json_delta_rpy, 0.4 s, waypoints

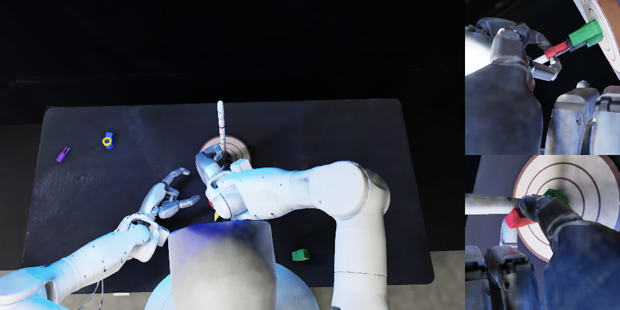R 509 27 106, 79 -33 -52, -41 -91 -4, 14, tips -43 -83 198, -42 -104 198, -26 -75 100, -5 -78 94, 13 -85 83. L 412 117 76, 30 -92 -26, 89 37 -26, 77, tips -54 54 199, -55 144 199, -25 76 99, -4 79 94, 15 84 84. Camera 67 -8 1231, 36 0 -93, -1 -100 -1

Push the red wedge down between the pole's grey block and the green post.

{"right": {"position": {"x": 0.0, "y": 0.0, "z": -6.0}, "rotation": {"roll": -0.3, "pitch": -0.4, "yaw": 0.7}, "grip": 0.00, "thumb": {"thumb_x": -0.1, "thumb_y": 0.1, "thumb_z": 0.0}, "index": {"index_x": 0.1, "index_y": 0.1, "index_z": -0.1}, "little": {"little_x": 0.0, "little_y": -0.1, "little_z": 0.0}}, "left": {"position": {"x": -0.2, "y": 0.1, "z": 0.1}, "rotation": {"roll": -0.1, "pitch": 0.5, "yaw": -0.1}, "grip": 0.83, "thumb": {"thumb_x": 0.2, "thumb_y": 0.5, "thumb_z": 0.0}, "index": {"index_x": 0.3, "index_y": -0.7, "index_z": 0.1}}}
